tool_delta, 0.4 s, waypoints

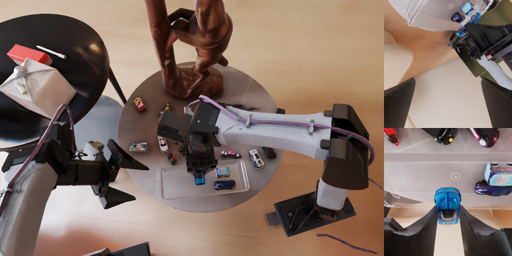R 20 652 175, -4 100 3, 99 3 12, 28. L -141 576 125, 70 69 15, 41 -58 70, 87. Camera 738, 0 90 43, 100 0 0

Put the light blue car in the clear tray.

R492510511494497502472
